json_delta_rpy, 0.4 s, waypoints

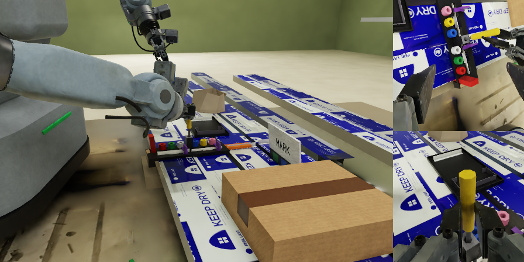R 361 113 192, 25 88 -41, 96 -27 1, 13. L 298 257 296, 39 -56 -73, 0 -79 61, 69. Camera 379 -722 448, 1 94 -34, 100 -1 0

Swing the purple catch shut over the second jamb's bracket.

{"right": {"position": {"x": -0.9, "y": -0.2, "z": -13.0}, "rotation": {"roll": -0.1, "pitch": -0.1, "yaw": 0.2}, "grip": 0.00}, "left": {"position": {"x": 0.2, "y": 0.0, "z": 0.0}, "grip": 0.69}}
